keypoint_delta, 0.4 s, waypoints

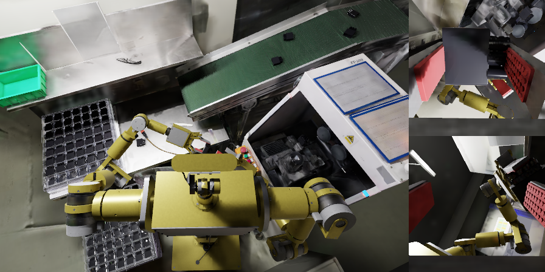R 77 999 451, -77 -50 40, -44 87 23, 82. L -1 1035 488, 89 40 -23, 45 -63 63, 53. Camera 1341, -1 88 47, 100 1 0

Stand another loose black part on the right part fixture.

R485517520428553438507546518 L500500500482526474519474526
